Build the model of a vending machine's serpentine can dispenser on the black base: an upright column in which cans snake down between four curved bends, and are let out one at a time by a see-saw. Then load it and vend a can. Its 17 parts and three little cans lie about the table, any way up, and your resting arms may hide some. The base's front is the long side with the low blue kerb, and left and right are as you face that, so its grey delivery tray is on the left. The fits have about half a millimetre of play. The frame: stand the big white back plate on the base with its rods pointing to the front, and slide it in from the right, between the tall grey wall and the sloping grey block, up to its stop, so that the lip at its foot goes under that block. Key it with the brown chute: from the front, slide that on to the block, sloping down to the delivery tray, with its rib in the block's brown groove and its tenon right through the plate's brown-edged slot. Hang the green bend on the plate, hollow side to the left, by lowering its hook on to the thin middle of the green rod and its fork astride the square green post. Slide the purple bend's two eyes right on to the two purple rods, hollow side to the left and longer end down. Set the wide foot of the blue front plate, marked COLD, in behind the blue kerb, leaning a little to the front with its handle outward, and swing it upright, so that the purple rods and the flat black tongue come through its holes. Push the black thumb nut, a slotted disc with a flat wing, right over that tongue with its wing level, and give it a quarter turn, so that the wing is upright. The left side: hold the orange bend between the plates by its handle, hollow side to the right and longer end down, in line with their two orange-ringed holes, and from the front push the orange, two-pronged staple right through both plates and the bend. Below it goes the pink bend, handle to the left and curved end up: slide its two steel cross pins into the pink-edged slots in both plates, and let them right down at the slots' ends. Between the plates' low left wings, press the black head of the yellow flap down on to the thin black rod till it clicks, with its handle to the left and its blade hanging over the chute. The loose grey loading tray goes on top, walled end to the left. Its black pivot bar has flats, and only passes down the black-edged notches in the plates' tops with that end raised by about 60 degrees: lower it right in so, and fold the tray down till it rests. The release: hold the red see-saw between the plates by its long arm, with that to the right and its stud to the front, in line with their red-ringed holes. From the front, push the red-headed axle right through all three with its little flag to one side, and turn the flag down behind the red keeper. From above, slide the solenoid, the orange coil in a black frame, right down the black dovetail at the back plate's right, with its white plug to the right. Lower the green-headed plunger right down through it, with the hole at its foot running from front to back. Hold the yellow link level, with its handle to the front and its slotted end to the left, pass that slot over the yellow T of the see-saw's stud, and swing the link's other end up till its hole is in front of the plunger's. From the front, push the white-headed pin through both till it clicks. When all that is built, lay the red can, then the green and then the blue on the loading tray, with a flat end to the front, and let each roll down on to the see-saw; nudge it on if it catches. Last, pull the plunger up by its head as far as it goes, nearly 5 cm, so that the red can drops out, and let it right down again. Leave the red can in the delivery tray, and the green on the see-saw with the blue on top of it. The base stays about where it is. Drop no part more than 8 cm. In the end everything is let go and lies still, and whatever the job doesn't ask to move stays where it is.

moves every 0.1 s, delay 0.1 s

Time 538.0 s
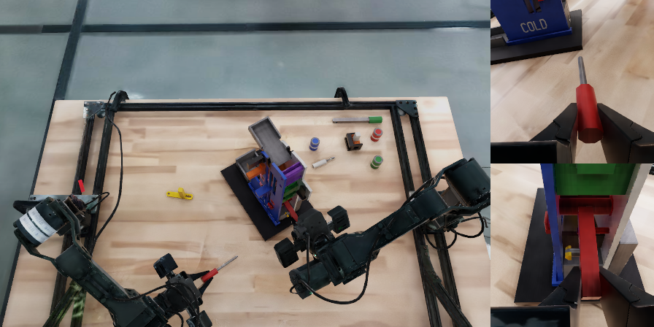C564 R529739328458558570586501551012 L478746295572542555550523416014

L522485495517510500490
L518489498515507501490
L515492501515505502490
L512493502513504502490
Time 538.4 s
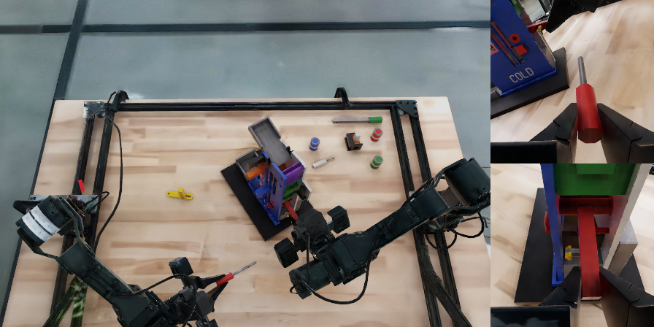C564 R529739328458558570586501551012 L487740293579532552537542418014

L512494505513503502490
L512495508514502503490
L510496508512501503490
L508497508512501503490
